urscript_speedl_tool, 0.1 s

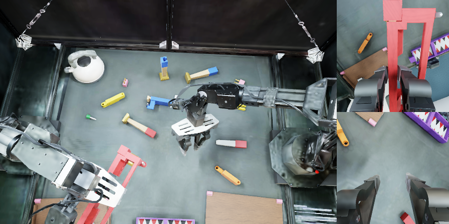R 80 813 169, -14 84 -52, -85 -37 -37, 39. L -144 659 59, 5 100 -1, 88 -5 -46, 14. Camera 924, 1 94 35, 100 -1 0

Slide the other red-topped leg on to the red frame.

speedl(in_tool([-0.132, 0.008, 0.037, 0.38, -0.43, -0.40]), a=5) # right
rq_move(96) # right
speedl(in_tool([0.000, 0.000, 0.000, 0.00, 0.00, 0.00]), a=5) # left
rq_move(255) # left
